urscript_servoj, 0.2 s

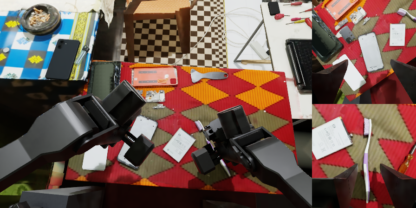R joints 26 83 44 -36 -1 -6, 245 -186 34, 21 13 -97, 53 -85 0, 43. L joints -44 91 75 -58 -3 -10, 249 77 137, 23 -15 -96, -57 -82 0, 86. Camera 133 -14 677, 34 3 -94, 8 -100 0
servoj([0.4584, 1.4541, 0.7631, -0.6348, -0.0234, -0.0995]) # right
rq_move(127) # right
servoj([-0.7755, 1.5867, 1.3036, -1.0122, -0.0512, -0.1687]) # left
rq_move(1) # left

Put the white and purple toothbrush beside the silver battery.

servoj([0.3244, 1.3586, 0.8032, -0.7759, -0.0494, -0.2330]) # right
rq_move(6) # right
rq_move(0) # left
